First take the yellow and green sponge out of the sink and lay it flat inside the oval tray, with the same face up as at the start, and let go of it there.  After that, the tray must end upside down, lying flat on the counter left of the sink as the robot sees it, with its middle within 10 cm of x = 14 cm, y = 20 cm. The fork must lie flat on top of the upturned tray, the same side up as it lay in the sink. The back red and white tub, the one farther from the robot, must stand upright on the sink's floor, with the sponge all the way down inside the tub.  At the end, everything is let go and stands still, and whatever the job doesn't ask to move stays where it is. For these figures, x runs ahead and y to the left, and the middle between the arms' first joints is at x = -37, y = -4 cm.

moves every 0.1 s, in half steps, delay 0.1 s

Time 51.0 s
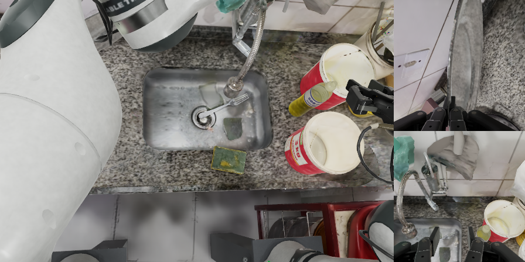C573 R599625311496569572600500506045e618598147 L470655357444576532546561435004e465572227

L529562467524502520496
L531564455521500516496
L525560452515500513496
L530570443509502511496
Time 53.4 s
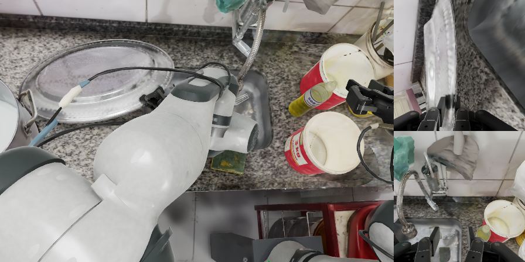C573 R599625311496569572600500506045e618598147 L493711326430559542538579452018e482582242

L518594476490508495490
L516584481492508495490
L515576485492510495490
L515572485492510495490
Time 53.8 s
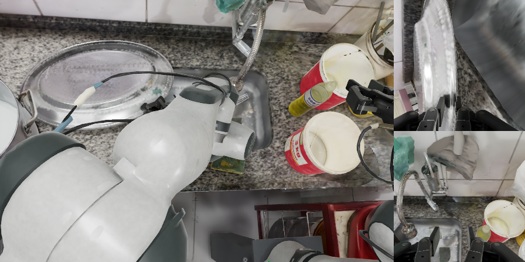C573 R599625311496569572600500506045e618598147 L494721324430558541539579453020e486587246

L516568483490510495490
L516564483490510495490
L515558485490512495490
L513556485491512493490
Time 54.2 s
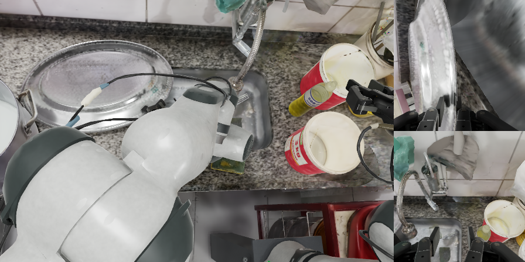C573 R599625311496569572600500506045e618598147 L494725323430558541539579453021e487590249

L513556485493512493490
L513556485492512495490
L513552485492512495490
L515546485490512495490
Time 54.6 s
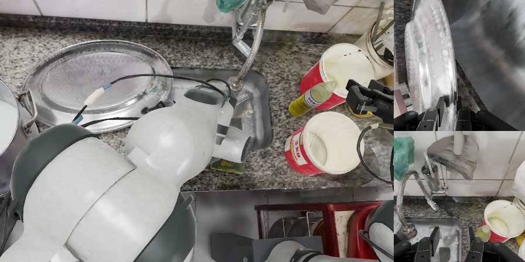C573 R599625311496569572600500506045e618598147 L494728323430558541539579453021e488591250

L515540487490512495490
L513536487490512495490
L513534487490512495490
L513532487490512495490
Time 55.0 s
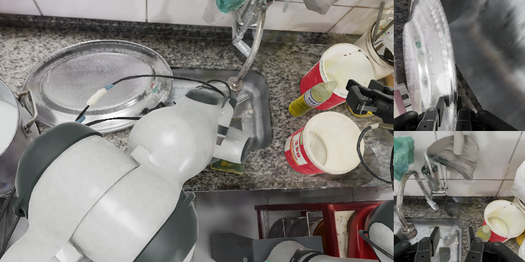C573 R599625311496569572600500506045e618598147 L494730323430559541539579453021e489592251

L513528487492512495490
L511520487492510497490
L507510489494508497490
L505498492
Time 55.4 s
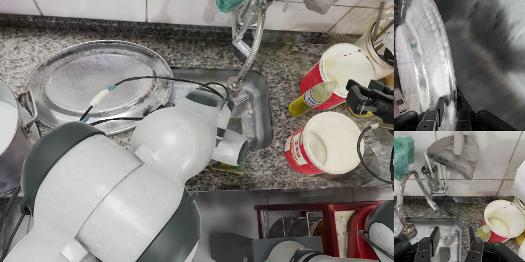C573 R599625311496569572600500506045e618598147 L496734322433561542539577450021e490593251

L500494496
L498490498
L496488500
L496488500
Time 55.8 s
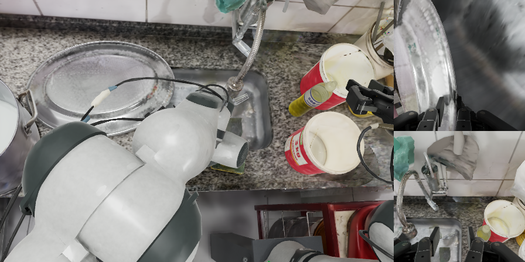C573 R599625311496569572600500506045e618598147 L496735321434562542538576448021e490593251

L496488500
L496490500
L496492500
L496494502
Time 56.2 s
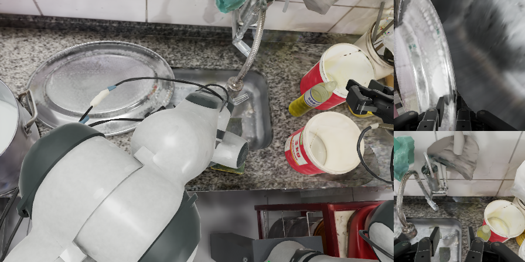C573 R599625311496569572600500506045e618598147 L496734321434562542538576447021e490592251

L496498502
hold
hold
hold
L498500500502498502522
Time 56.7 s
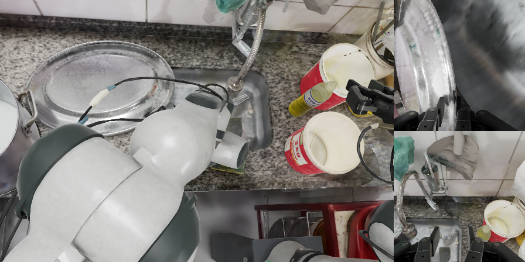C573 R599625311496569572600500506045e618598147 L496734321434562542538576447020e490592250

L500500498502498502522
L505498492502498502522
L509496487502498502519
L520494480502498502509
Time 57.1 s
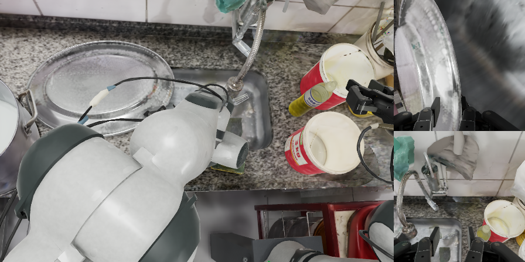C573 R599625311496569572600500506045e618598147 L496734321434562542538576447037e490592250

L527490470
L536482463
L538472458
L536448457
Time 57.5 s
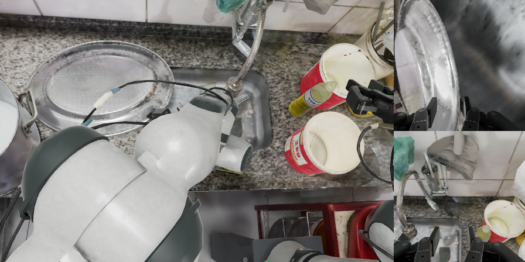C573 R599625311496569572600500506045e618598147 L500733318435563542538576447042e491591249

L530426459
L521406466
L515394471
L506406477
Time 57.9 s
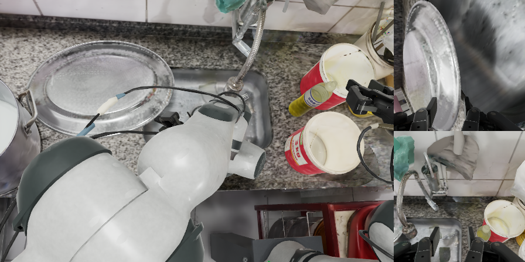C573 R599625311496569572600500506045e618598148 L505725314434562543538576447042e490588244

L502424480
L496454480
L496478482
L496492482
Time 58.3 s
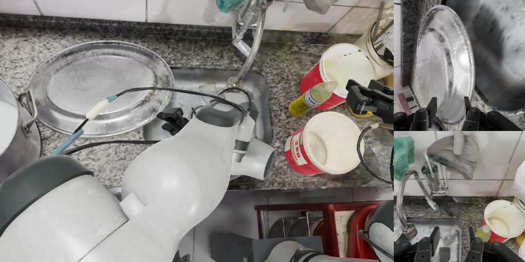C573 R599625311496569572600500506045e618598148 L506714313435562543538576448042e487582238

L498498484
L499498486
L501496488
L503496490
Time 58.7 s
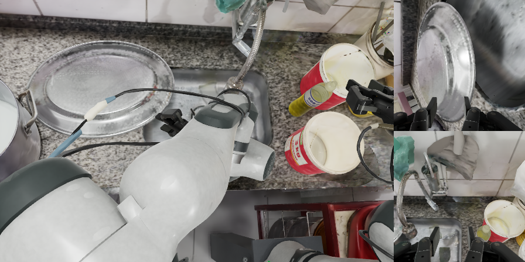C573 R599625311496569572600500506045e618598148 L505714312434562543538576448042e486581237

L505498494
L504498498
hold
L502500504
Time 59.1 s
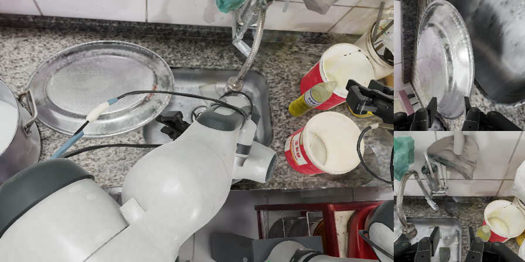C573 R599625311496569572600500506045e618598148 L505714311433561542537577448042e486581237

L502500504
L502500504
L502500504
L502502504
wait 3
L498504500
L500510502498500496492
L502516504499500492492
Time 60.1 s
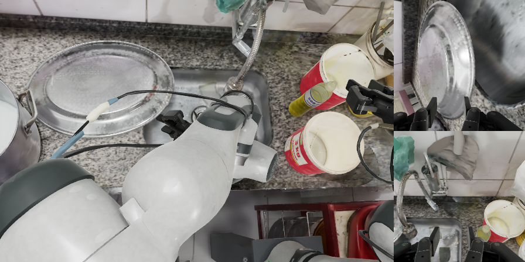C573 R599625311496569572600500506045e618598148 L506713311433561542538577448041e486581237

L509536511494506481495
L519556516491510469500
L528574523486516458500
L534584527484520454500
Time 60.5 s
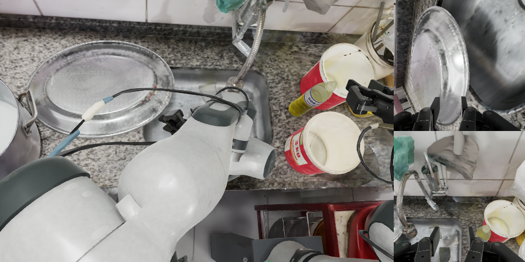C573 R599625311496569572600500506045e618598148 L508717313439568542544572446034e485582238

L541586530483524452500
L549586531483526452500
L557582530481528452500
L563582530480530454500
